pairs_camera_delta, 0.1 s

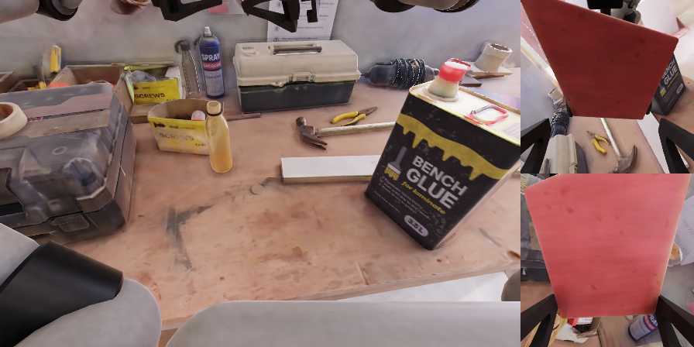R -8 -270 365, -95 -6 30, 14 -96 25, 78. L -57 -283 359, 99 17 3, -16 96 -22, 89. Base. Camera 439, 0 -70 -71

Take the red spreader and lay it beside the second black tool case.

R: position x=+0 y=+0 z=+0 grip=-41 | L: position x=+2 y=+1 z=-1 rotation rx=+0.1 ry=+0.2 rz=+0.1 grip=+1 | base forward=+0 left=+0 turn_left=+0.0
